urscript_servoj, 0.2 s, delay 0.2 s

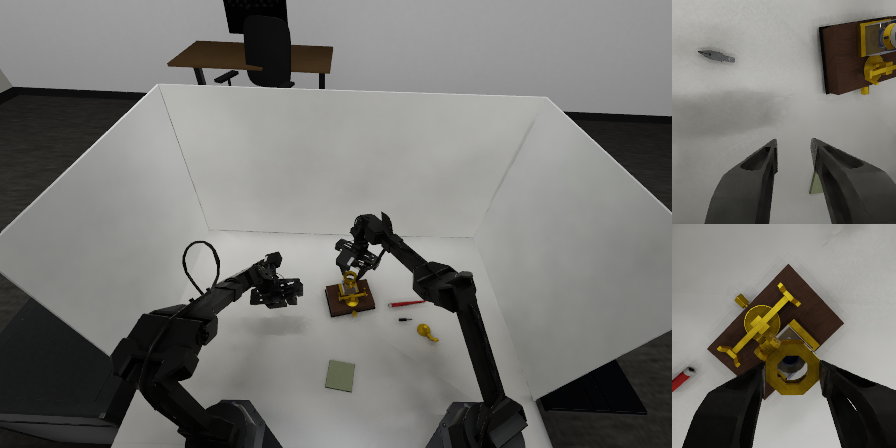R joints 26 47 -35 13 85 -122, 450 -12 120, -21 16 -96, 55 84 2, 46. L joints -8 1 38 -28 41 10, 332 178 144, 18 -34 -92, 0 -94 35, 27. Camera -114 69 943, 70 -3 -72, -1 -100 3
servoj([0.4574, 0.8183, -0.6107, 0.2198, 1.4780, -2.1244]) # right
rq_move(84) # right
servoj([-0.1446, 0.0107, 0.6574, -0.4962, 0.7106, 0.1728]) # left
rq_move(155) # left

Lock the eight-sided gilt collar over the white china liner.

servoj([0.4686, 0.8260, -0.6074, 0.2053, 1.4763, -2.1106]) # right
rq_move(131) # right
rq_move(157) # left
